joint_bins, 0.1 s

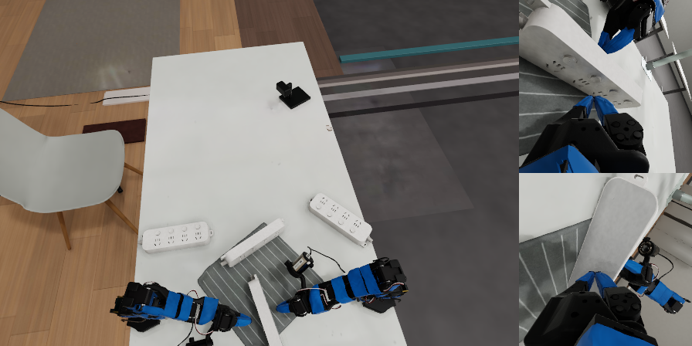R joints -4 -13 58 -13 32, -35 -43 68, -10 84 -53, -54 40 74, 3. L joints 4 -2 58 -32 -27, -58 36 65, -18 -89 -42, -56 -26 79, 3. Camera -162 -8 940, 54 -2 -84, -7 -100 -3

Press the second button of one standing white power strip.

128 136 120 129 128 3 127 132 119 133 127 5
